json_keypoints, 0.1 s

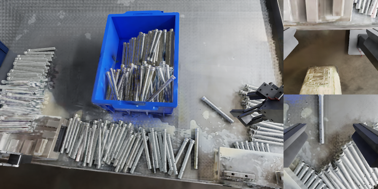R 536 -159 115, 27 24 -93, 76 -65 5, 59. L 318 467 147, 2 -1 -100, -1 -100 1, 82. Camera 338 45 650, 36 16 -92, 12 -98 -12
{"right": {"points": [503.7, -188.2, 226.2, 506.1, -133.1, 112.5, 566.5, -184.5, 116.6]}, "left": {"points": [315.5, 469.1, 266.7, 317.3, 416.4, 147.5, 318.8, 518.2, 146.0]}}

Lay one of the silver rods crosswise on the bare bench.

{"right": {"points": [523.0, -150.5, 215.3, 523.2, -92.9, 103.3, 582.6, -141.7, 104.7]}, "left": {"points": [316.9, 470.1, 268.2, 318.9, 417.6, 148.9, 320.2, 519.4, 147.6]}}
